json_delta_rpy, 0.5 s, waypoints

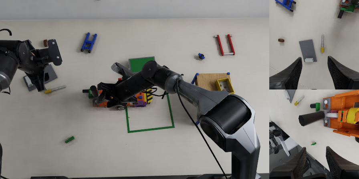R 285 100 111, -14 74 -66, -5 -67 -74, 41. L 378 302 179, 30 4 -95, -90 -31 -30, 53. Camera 3 3 850, 41 -1 -91, -2 -100 0

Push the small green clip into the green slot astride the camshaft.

{"right": {"position": {"x": -24.4, "y": 18.0, "z": 23.8}, "rotation": {"roll": 2.3, "pitch": -17.8, "yaw": 18.3}, "grip": 0.40}, "left": {"grip": 0.53}}
